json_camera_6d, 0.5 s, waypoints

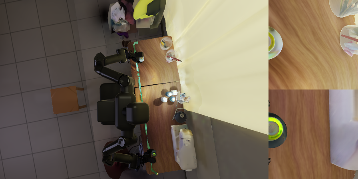R 196 664 1904, 66 -4 75, 9 100 -2, 78. L 71 -325 1926, 62 2 79, 0 100 -3, 79. Camera 1994, 0 -2 -100
{"right": {"position": [0.196, 0.664, 1.904], "rotation": [0.744, -0.075, -0.664, 0.086, 0.996, -0.017], "gripper": 0.078}, "left": {"position": [0.071, -0.325, 1.926], "rotation": [0.787, -0.020, -0.617, 0.003, 1.000, -0.028], "gripper": 0.079}}

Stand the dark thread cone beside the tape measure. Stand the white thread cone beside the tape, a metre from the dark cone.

{"right": {"position": [0.195, 0.664, 1.899], "rotation": [0.744, -0.076, -0.664, 0.086, 0.996, -0.017], "gripper": 0.080}, "left": {"position": [0.070, -0.327, 1.922], "rotation": [0.787, -0.019, -0.617, 0.002, 1.000, -0.028], "gripper": 0.080}}
